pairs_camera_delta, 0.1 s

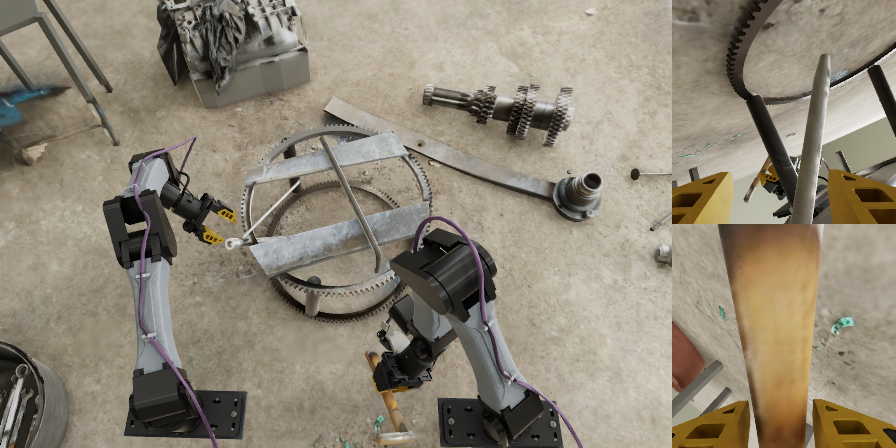R 107 350 1001, -47 70 54, 84 16 52, 28. L -267 12 1137, 74 49 46, 56 -83 -3, 45. Camera 1205, -2 -43 -90

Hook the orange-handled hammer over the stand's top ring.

R: position x=-14 y=-4 z=-24 rotation rx=-14.1 ry=+2.3 rz=+12.7 grip=-28 | L: position x=+0 y=-3 z=-2 rotation rx=+0.6 ry=-0.1 rz=+0.0 grip=+1
